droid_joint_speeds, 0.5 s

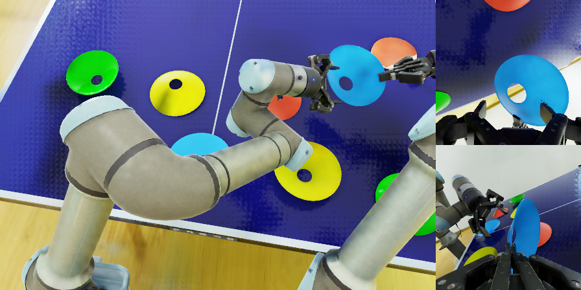R joints 51 -47 59 -41 -45 49, 633 -398 218, -4 94 -33, 89 -12 -44, 2. L joints 43 -53 89 -183 -108 47, 609 -272 211, 32 -78 -53, 87 3 48, 88. Camera -3 24 1023, 47 3 -88, 1 -100 -3

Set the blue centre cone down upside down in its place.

[0.00, 0.00, 0.00, 0.00, 0.00, 0.00, 1.00, 0.00, 0.07, -0.08, 0.03, -0.02, -0.02, 0.77]
